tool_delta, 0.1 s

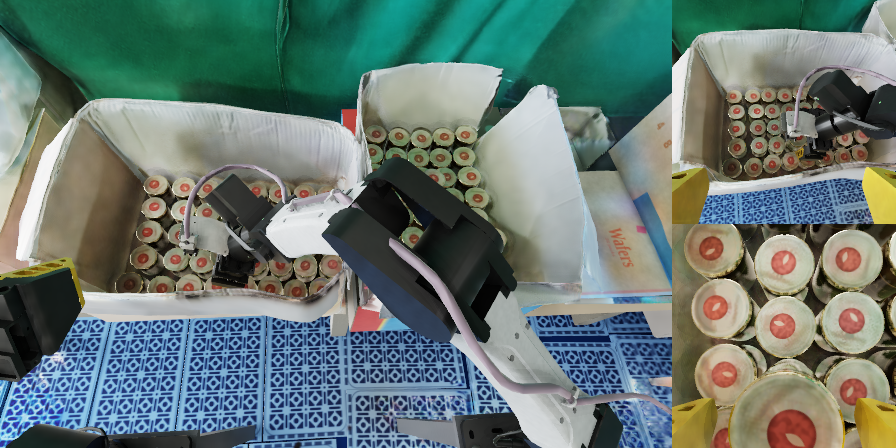R -191 638 259, -59 80 10, 5 -9 99, 68. L -246 272 100, 10 58 81, 99 -1 -12, 80. Camera 888, 3 89 46, 100 -3 0

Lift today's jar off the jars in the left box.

R497501506499500500501 L500500500500500500499
